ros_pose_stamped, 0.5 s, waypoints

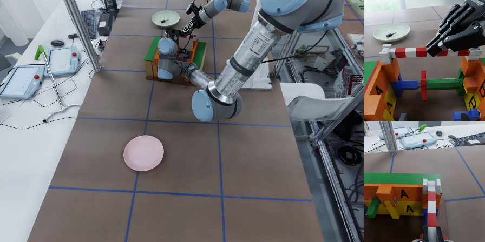R 430 -148 193, 71 -9 -69, -16 -99 -3, 14. L 460 -21 165, -11 -75 -65, -99 16 -3, 76. Camera 377 1112 1026, 3 -58 -82, -100 -4 0
right_pose: {position: {x: 0.4295, y: -0.1477, z: 0.1932}, orientation: {x: 0.917, y: -0.079, z: 0.390, w: 0.018}}
right_gripper: {position: 0.0142}
left_pose: {position: {x: 0.4595, y: -0.0205, z: 0.1650}, orientation: {x: 0.583, y: -0.698, z: 0.278, w: 0.309}}
left_gripper: {position: 0.0755}

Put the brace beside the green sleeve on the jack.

right_pose: {position: {x: 0.4298, y: -0.1476, z: 0.1930}, orientation: {x: 0.917, y: -0.079, z: 0.390, w: 0.019}}
right_gripper: {position: 0.0339}
left_pose: {position: {x: 0.4603, y: -0.0204, z: 0.1653}, orientation: {x: 0.590, y: -0.695, z: 0.274, w: 0.307}}
left_gripper: {position: 0.0764}
